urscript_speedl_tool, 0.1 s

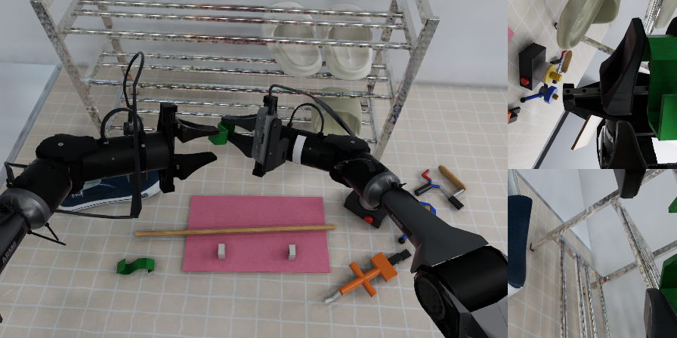R -45 526 466, -90 10 42, 13 -86 50, 22. L -75 495 403, 83 34 44, 12 -88 45, 40. Camera 764, 0 81 58, 100 0 0

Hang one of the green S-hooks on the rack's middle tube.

speedl(in_tool([-0.052, 0.099, -0.047, -0.40, -0.83, 0.96]), a=5) # right
rq_move(255) # right
speedl(in_tool([0.028, -0.126, -0.053, 0.51, 0.00, 0.95]), a=5) # left
rq_move(152) # left
